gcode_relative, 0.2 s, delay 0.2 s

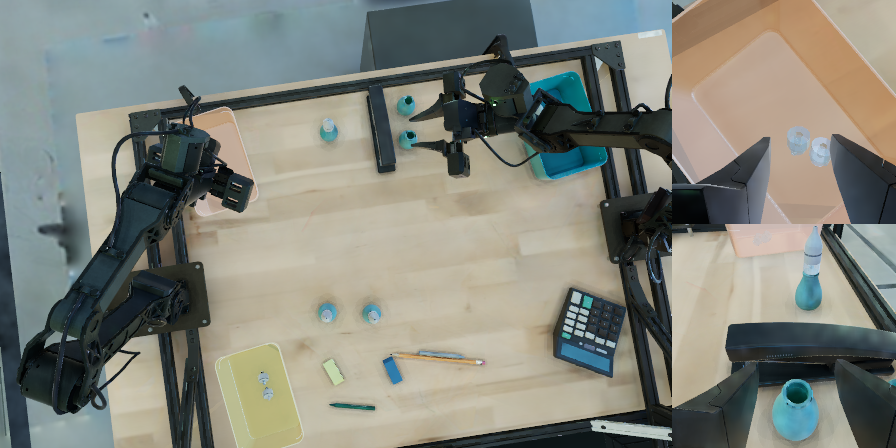R 241 -55 78, 10 88 -47, 99 -11 0, 43. L 227 334 81, 35 -20 -91, -50 -87 -1, 33. Camera 34 131 1009, 6 -1 -100, -15 -99 0

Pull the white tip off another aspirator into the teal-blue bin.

T1 G91 G1 X-4.4 Y3.0 Z-0.8 A0.0 B0.0 C0.0 S42.8
T2 G91 G1 X0.0 Y0.0 Z0.0 A0.0 B0.0 C0.0 S32.9
